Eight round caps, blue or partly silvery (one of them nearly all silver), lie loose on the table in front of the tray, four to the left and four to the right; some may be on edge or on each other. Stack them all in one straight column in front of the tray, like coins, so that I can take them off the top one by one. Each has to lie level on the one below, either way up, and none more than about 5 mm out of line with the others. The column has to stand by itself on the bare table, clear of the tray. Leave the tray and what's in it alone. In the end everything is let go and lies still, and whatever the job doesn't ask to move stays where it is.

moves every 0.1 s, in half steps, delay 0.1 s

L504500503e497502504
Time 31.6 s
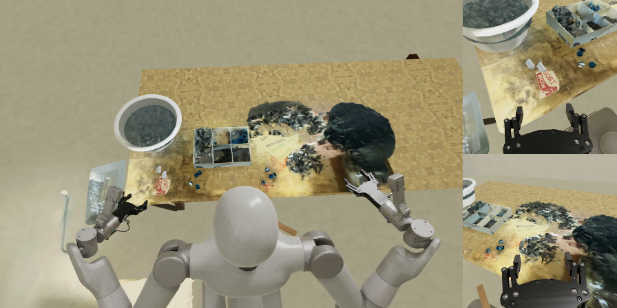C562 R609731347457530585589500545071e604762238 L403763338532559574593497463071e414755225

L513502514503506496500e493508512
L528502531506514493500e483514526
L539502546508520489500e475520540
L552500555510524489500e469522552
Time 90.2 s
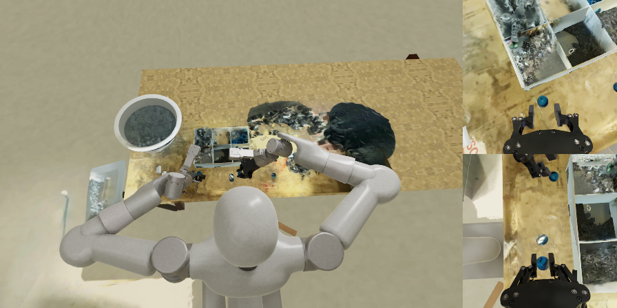C562 R504774369444583498496500600019e611708332 L458781373517582554595500469033e383720292

R493500499 L497502499500498500500
R492500497 L496502500500496500500
R495500498
hold
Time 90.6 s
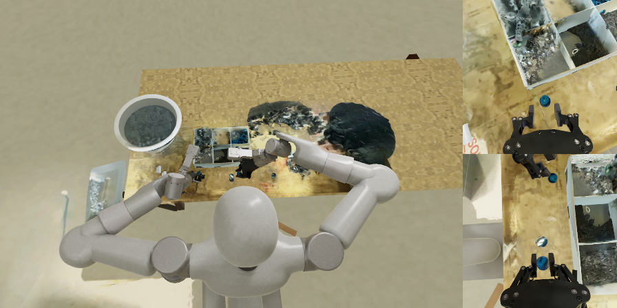C562 R503774368444583498496500600019e610708332 L458781373516582554596500471033e383720291

hold
hold
R487500500 L504510503
R476500500 L506520508
R473500499 L505522511
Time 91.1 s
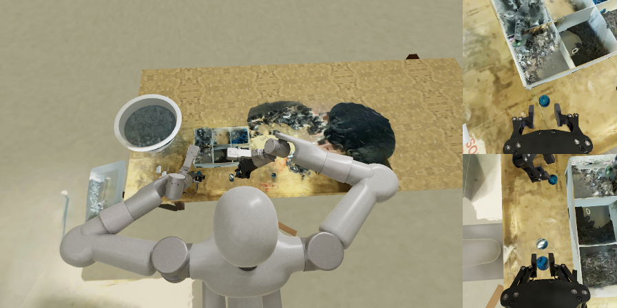C562 R500774368444583498496500600019e609708334 L458783374516582554596500471033e383721293

R473504499 L506520513
R471508500 L505520515
R479508499 L502516510
R488508499 L502512508
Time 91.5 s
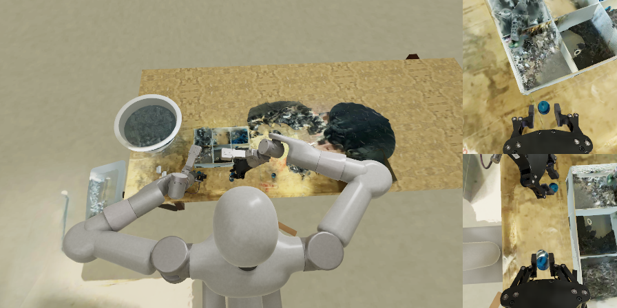C562 R495775368444583498496500600019e605709336 L459787376516582554596500471033e384722295

R491512500 L502512508
R494510501 L502510508
R497508499 L501508506
R500504500500502500515 L500502504500500500477
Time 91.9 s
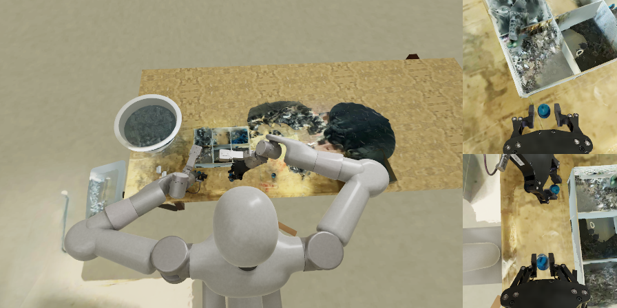C562 R494776368444583498496500600019e604709337 L460789377516582554596500471033e384722296

R500504500500502500515 L499500503500500500477
R500502500500500500512 L499500503500500500485
L499500503500500500492
L499500503500500500492
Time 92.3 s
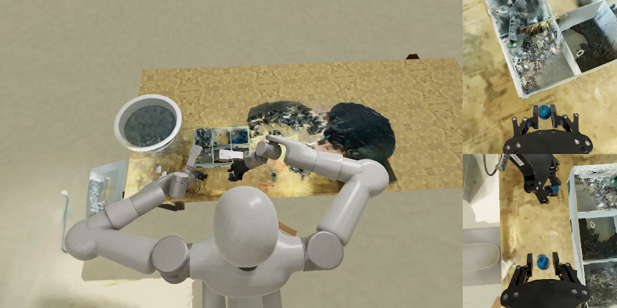C562 R494777368444583498497500600032e604710337 L460789377516583554596500471019e384722297

L498500501500500500492
hold
R512482501 L498486501
R522466501 L498472501
R530472503 L505468502503508501490
R531488505 L513476499503516501490
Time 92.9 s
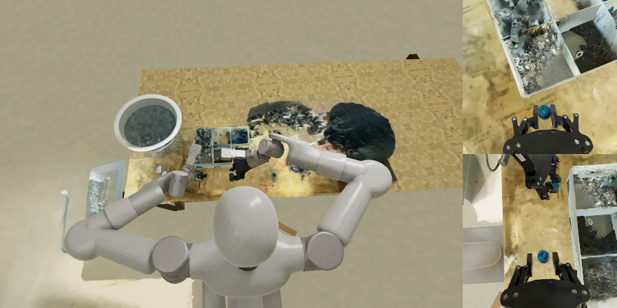C562 R497773368444583498496500600032e606708336 L460786377517583553596500470019e384722297

R530498503 L513480499500516500490
R530500503e521510484 L511480499500516500490
R525500502e516510488 L508484503502512499490
R524502500 L509486500502512499490
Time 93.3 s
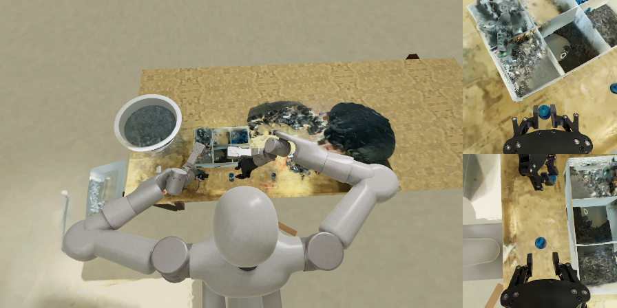C562 R503773369444583498497500600032e611708332 L463783376524583551591500458019e384721296

R527502501 L511486499502514499490
R529504502 L511484499503516501490
R530502503 L513484499501516502490
R523502502 L511486499500512500490
